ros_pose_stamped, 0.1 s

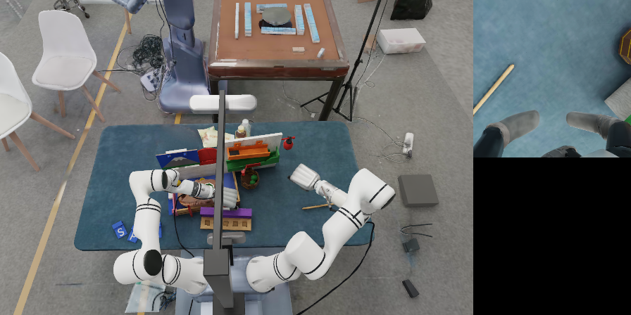R 366 -306 204, 16 4 -99, 64 76 13, 26, tips 2 97 122, -13 120 150, -15 79 83, -30 81 74, -49 81 77. L 314 11 86, -26 5 -96, -9 -100 -3, 34, tips 5 91 124, 27 122 146, 27 71 84, 38 80 72, 51 86 60. Camera -151 -24 1290, 52 -2 -85, -4 -100 0
right_pose: {position: {x: 0.3662, y: -0.3065, z: 0.2042}, orientation: {x: 0.345, y: 0.935, z: 0.044, w: 0.069}}
right_gripper: {position: 0.0256}
right_thumb: {thumb_x: 0.0019, thumb_y: 0.0966, thumb_z: 0.1224}
right_index: {index_x: -0.0125, index_y: 0.1200, index_z: 0.1503}
right_middle: {middle_x: -0.0145, middle_y: 0.0788, middle_z: 0.0831}
right_ring: {ring_x: -0.0303, ring_y: 0.0810, ring_z: 0.0739}
right_little: {little_x: -0.0492, little_y: 0.0809, little_z: 0.0767}
left_pose: {position: {x: 0.3141, y: 0.0112, z: 0.0859}, orientation: {x: -0.990, y: 0.040, z: 0.134, w: 0.021}}
left_gripper: {position: 0.0337}
left_thumb: {thumb_x: 0.0047, thumb_y: 0.0908, thumb_z: 0.1243}
left_index: {index_x: 0.0266, index_y: 0.1218, index_z: 0.1457}
left_middle: {middle_x: 0.0274, middle_y: 0.0713, middle_z: 0.0843}
left_ring: {ring_x: 0.0379, ring_y: 0.0795, ring_z: 0.0719}
left_little: {little_x: 0.0512, little_y: 0.0859, little_z: 0.0596}

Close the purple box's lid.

right_pose: {position: {x: 0.3661, y: -0.3063, z: 0.2043}, orientation: {x: 0.344, y: 0.935, z: 0.044, w: 0.069}}
right_gripper: {position: 0.0260}
right_thumb: {thumb_x: 0.0020, thumb_y: 0.0968, thumb_z: 0.1220}
right_index: {index_x: -0.0125, index_y: 0.1199, index_z: 0.1503}
right_ring: {ring_x: -0.0303, ring_y: 0.0809, ring_z: 0.0741}
right_little: {little_x: -0.0493, little_y: 0.0809, little_z: 0.0769}
left_pose: {position: {x: 0.3012, y: 0.0117, z: 0.0877}, orientation: {x: -0.997, y: 0.034, z: 0.065, w: 0.021}}
left_gripper: {position: 0.0000}
left_index: {index_x: 0.0266, index_y: 0.1214, index_z: 0.1456}
left_middle: {middle_x: 0.0273, middle_y: 0.0713, middle_z: 0.0842}
left_ring: {ring_x: 0.0380, ring_y: 0.0795, ring_z: 0.0720}
